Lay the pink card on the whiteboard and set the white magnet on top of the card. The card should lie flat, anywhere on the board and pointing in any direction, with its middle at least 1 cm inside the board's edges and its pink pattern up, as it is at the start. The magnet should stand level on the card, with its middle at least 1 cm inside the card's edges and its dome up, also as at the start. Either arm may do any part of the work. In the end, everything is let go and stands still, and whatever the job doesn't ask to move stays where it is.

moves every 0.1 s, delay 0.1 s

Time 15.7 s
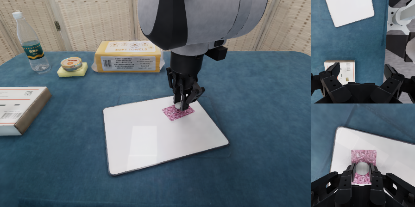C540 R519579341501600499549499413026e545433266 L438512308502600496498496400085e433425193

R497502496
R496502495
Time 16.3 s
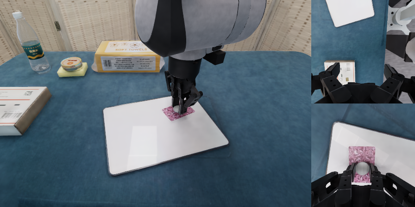C540 R517581339501600499549499413026e544433266 L438512308502600496498496400085e433425193

hold
hold
R500499500500500500534
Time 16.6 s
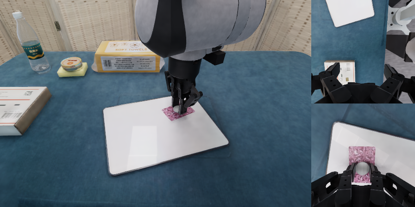C540 R517581339501600500549499413026e544433266 L438512308502600496498496400085e433425193

R500499500500500500534
R500493500500500500533
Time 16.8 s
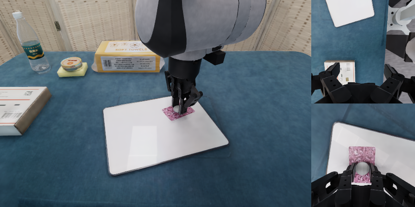C540 R517581340501600500549499413031e544433266 L438512308502600496498496400085e433425193

R500488500500500500524
R500476499500500500515
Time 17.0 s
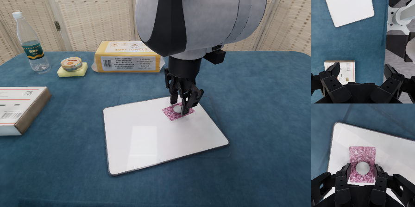C540 R517578340501600500549500413053e545432265 L438512308502600496498496400085e433425193

R500468498500500500506
R500464498
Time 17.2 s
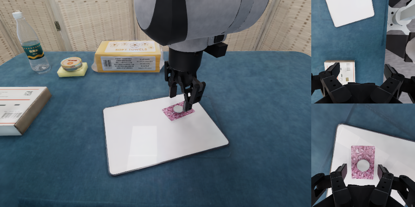C540 R517574340501600500549500413060e546430262 L438512308502600496498496400085e433425193

R500464498
R500473498
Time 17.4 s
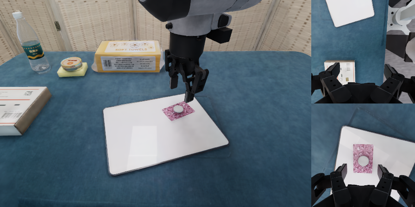C540 R517565340501600501549500413060e548427256 L438512308502600496498496400085e433425193

R500478499
R499489499
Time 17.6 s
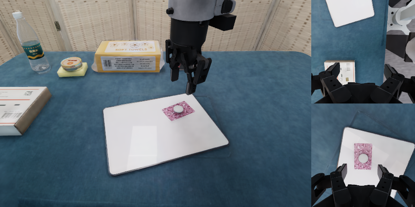C540 R517561340501600501549500413060e549425254 L438512308502600496498496400085e433425193

R499496499
hold
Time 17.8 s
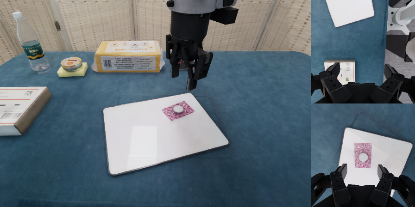C540 R517559340501600500549500413060e549425252 L438512308502600496498496400085e433425193

hold
hold
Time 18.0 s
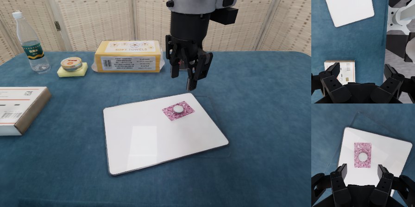C540 R517559340501600500549500413060e549425252 L438512308502600496498496400085e433425193

hold
hold
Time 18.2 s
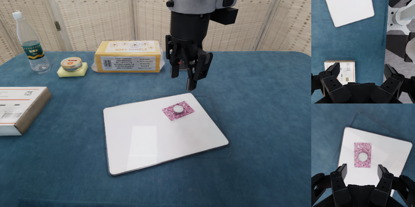C540 R517559339501600500549500413060e549425252 L438512308502600496498496400085e433425193

hold
hold
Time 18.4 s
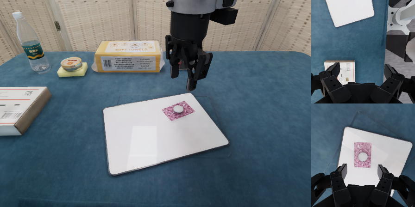C540 R517559339501600500549500413060e549425252 L438512308502600496498496400085e433425193

hold
hold
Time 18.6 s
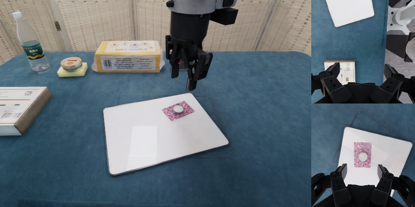C540 R517559339501600500549500413060e549425252 L438512308502600496498496400085e433425193

hold
hold
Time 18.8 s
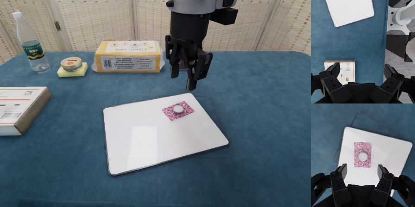C540 R517559339501600500549500413060e549425252 L438512308502600496498496400085e433425193

hold
hold
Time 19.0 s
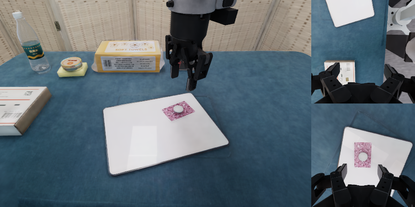C540 R517559339501600500549500413060e549425252 L438512308502600496498496400085e433425193

done
